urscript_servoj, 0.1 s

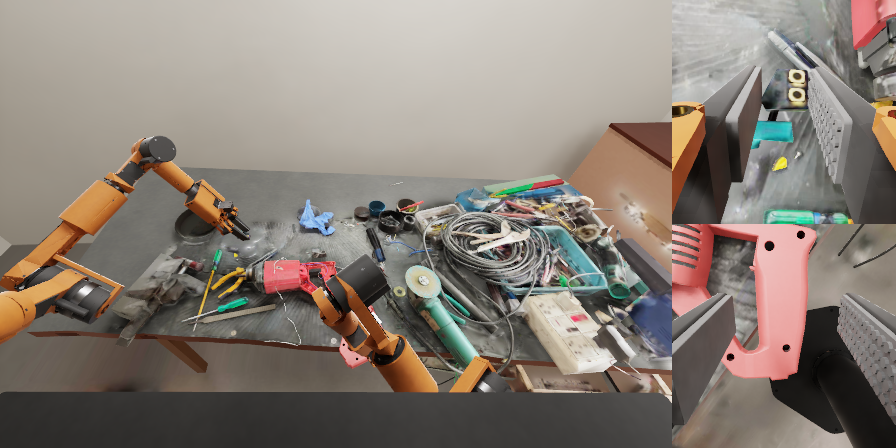R joints 126 -112 -128 -91 -16 134 87, 298 -75 85, 18 -27 -95, -83 -56 0, 54. L joints -135 -74 123 -70 -57 89 62, 614 281 121, 5 -45 -89, -100 -4 -4, 25. Torso joints 235. Base. Camera 56 -2 751, 69 0 -73, 0 -100 0
servoj([2.2002, -1.9572, -2.2312, -1.5914, -0.2870, 2.3326, 1.5203]) # right
rq_move(67) # right
servoj([-2.3637, -1.2888, 2.1439, -1.2153, -1.0010, 1.5527, 1.0868]) # left
rq_move(168) # left
set_torso([0.235])
set_base([0.000, 0.000, 0.0000])

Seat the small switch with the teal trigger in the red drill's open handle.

rq_move(63) # right
servoj([-2.3542, -1.2963, 2.1563, -1.2549, -0.9867, 1.5623, 1.0364]) # left
rq_move(190) # left
set_base([0.000, 0.000, -0.0001])
